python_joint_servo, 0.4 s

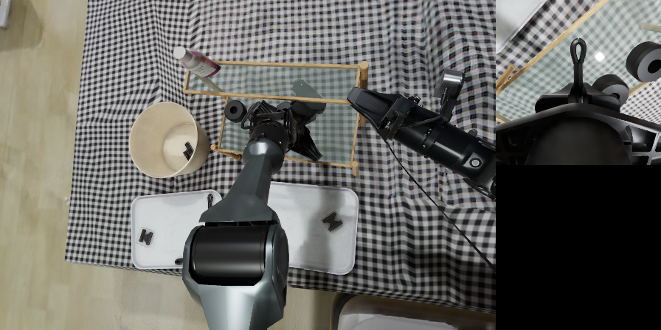R joints 41 161 -115 -27 -43 111, 483 223 367, 51 86 -1, 0 1 100, 9. L joints 7 142 -84 1 26 48, 461 345 194, 22 2 -98, 66 74 16, 11. Camera 296 211 931, 11 31 -95, 8 -95 -30
right.servo_j([0.720, 2.805, -2.001, -0.464, -0.757, 1.942])
right.gripper.move(0.009)
left.servo_j([0.114, 2.484, -1.468, 0.010, 0.450, 0.846])
left.gripper.move(0.011)

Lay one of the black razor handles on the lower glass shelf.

right.servo_j([0.723, 2.805, -2.000, -0.463, -0.755, 1.941])
right.gripper.move(0.000)
left.servo_j([0.113, 2.505, -1.518, 0.006, 0.458, 0.840])
left.gripper.move(0.024)
